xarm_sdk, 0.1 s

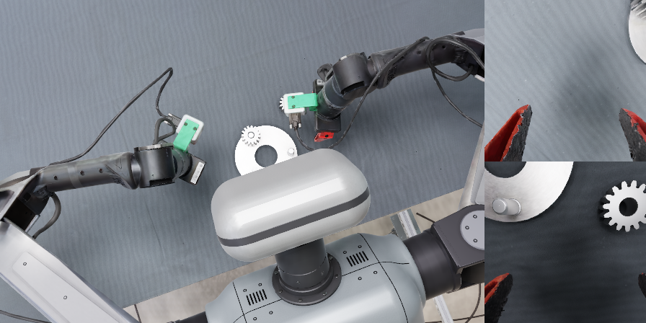R 323 -178 66, -1 20 -98, 95 -32 -7, 90. L 324 120 112, 17 -19 -97, -72 -70 1, 68. Camera 95 76 1314, 15 -6 -99, -34 -94 0
right.set_servo_cartesian([323.2, -178.0, 65.9, -175.7, -10.8, 70.7])
right.set_gripper_position(844)
left.set_servo_cartesian([324.4, 119.7, 112.1, 179.4, -15.0, -45.6])
left.set_gripper_position(641)

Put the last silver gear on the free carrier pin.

right.set_servo_cartesian([350.1, -164.7, 72.6, -177.3, -12.8, 78.5])
left.set_servo_cartesian([324.7, 119.8, 112.2, 179.5, -14.9, -45.6])
left.set_gripper_position(648)
